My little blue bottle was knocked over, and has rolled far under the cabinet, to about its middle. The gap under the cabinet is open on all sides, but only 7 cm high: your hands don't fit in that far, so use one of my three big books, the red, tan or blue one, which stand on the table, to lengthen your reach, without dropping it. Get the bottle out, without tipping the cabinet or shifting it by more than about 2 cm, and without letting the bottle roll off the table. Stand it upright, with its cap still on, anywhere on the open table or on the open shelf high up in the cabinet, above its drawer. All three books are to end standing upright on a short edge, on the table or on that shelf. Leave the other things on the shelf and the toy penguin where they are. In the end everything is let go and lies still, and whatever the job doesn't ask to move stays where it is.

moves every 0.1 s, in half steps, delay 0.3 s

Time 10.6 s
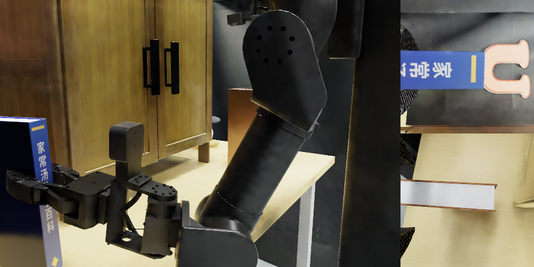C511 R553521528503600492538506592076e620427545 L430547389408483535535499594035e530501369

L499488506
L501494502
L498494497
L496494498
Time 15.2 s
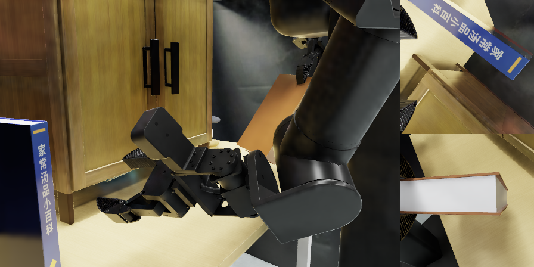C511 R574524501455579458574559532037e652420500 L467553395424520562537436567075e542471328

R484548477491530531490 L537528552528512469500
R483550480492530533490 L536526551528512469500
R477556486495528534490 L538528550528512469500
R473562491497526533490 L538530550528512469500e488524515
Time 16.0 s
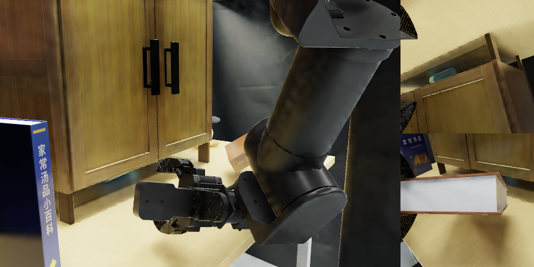C511 R572547494415548478549587502037e652446475 L484565414446521582507405529075e535475329

R462574507503520531490 L513512518508504490500
R465570508504520533490 L505504509
R469558507502516527490
R473546510502514522490e434572526
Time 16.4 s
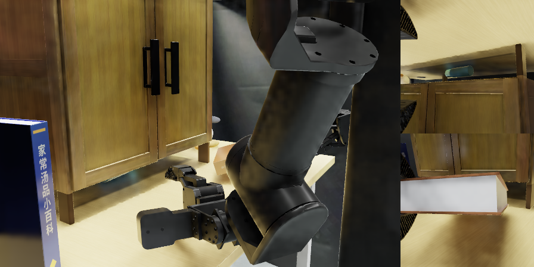C511 R567562494404528492528596498037e643466472 L488569420454518587493402516075e532480332

R483520510501508513490e464538522
R490504506
R496494505
R497494507
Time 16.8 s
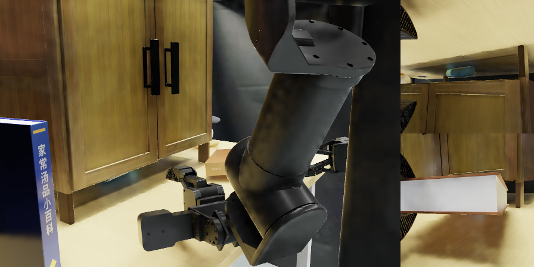C511 R562574494401512502512599497037e631482473 L488570421455518587492402516075e532480333

R497494507
R497494507
R499496506
R499498503
R499498503
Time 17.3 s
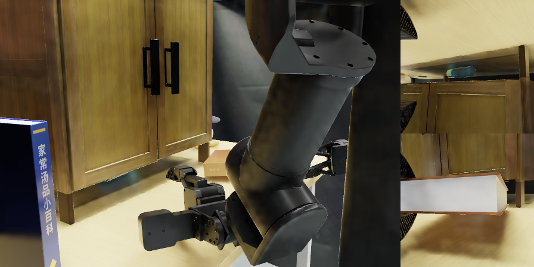C511 R561574494401511502511599497037e629484474 L489570421455518587492402516075e532480333

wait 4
Re511492526
Re517488555
R503506489e515486570
R503506482
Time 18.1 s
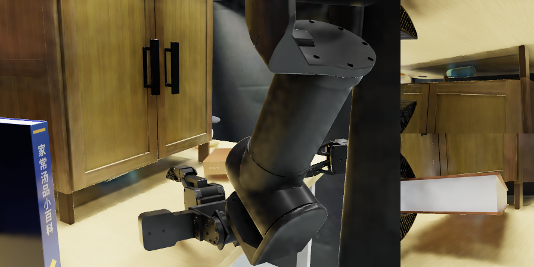C511 R561573496401510503510599497037e629484475 L489570421455518587492402516075e532480333

R506508491
R511506510
R510504517
R508504505
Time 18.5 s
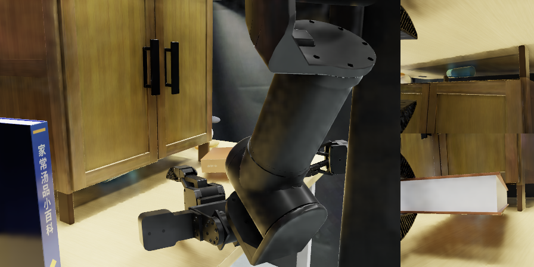C511 R560573493400509502509600496037e631482483 L489570421455518587492402516075e532480333

R503502498
hold
hold
hold
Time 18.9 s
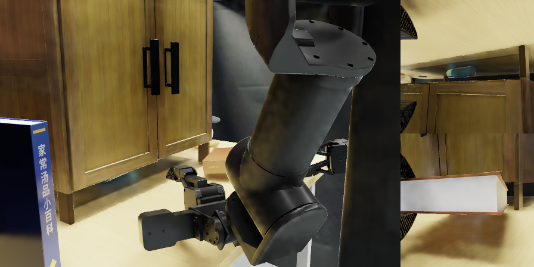C511 R561573495401510502510599497037e632482484 L489570421455518587492402516075e532480333

hold
hold
hold
hold
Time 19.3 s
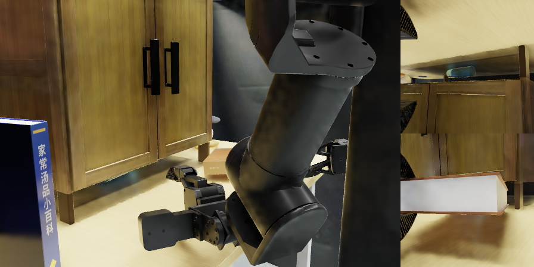C511 R561573495401511502511599497037e632482485 L489570421455518587492402516075e532480333

hold
R473504498501502502490
R449510496501504502490
R424510495500508504490
R418510496500510504490
R411508501500512504490
R406506504500514504490
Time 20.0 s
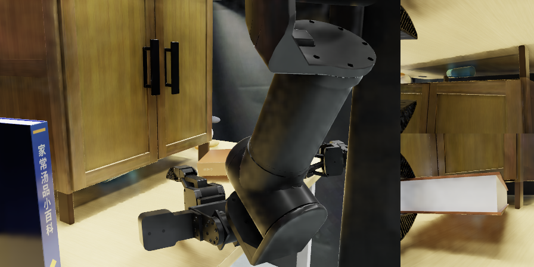C511 R555575495401511505511599498037e629484483 L489570421455518587492402516075e532480333

R404500508500516504490
R404496508499518503490
R406494511501518502490
R409494516501518502490
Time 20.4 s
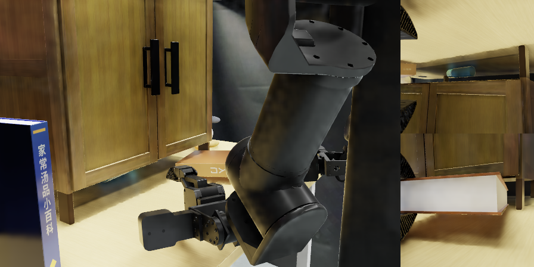C511 R538578495401509513509600497037e623489478 L489570421455518587492402516075e532480333

R421494520499518503490e462520495
R430494520499516503490e465520505
R436496514501508502490
R438496514501508502490
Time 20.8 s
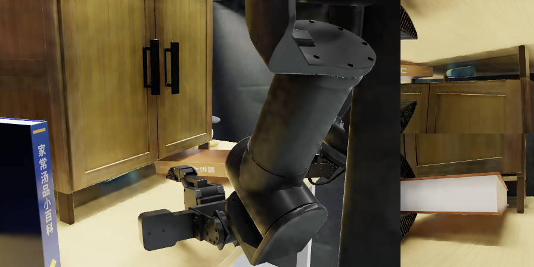C511 R521578498404509527508600496037e616493473 L489570421455518587492402516075e532480333

R445498525501508502490
R449498527e468514520
R448498534e472514534
R446498531
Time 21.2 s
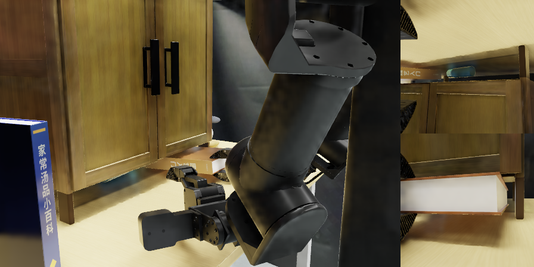C511 R509577502406509534507600496037e609496473 L489570421455518587492402516075e532480333

R454498528500492500490
R463498532500488500490
R476498529503482501490
R481498523501478502490e492498571
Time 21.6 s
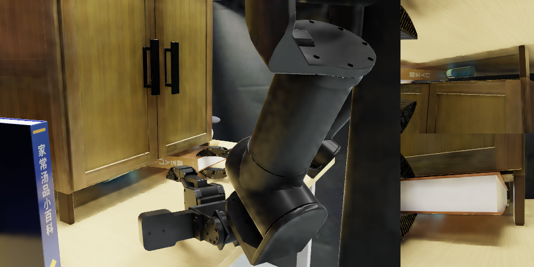C511 R499577509407508535507600495037e603499479 L489570421455518587492402516075e532480333

R491498512500476500490e496494570
R498498504503474501490
R507498496501474502490
R516500495500476500490
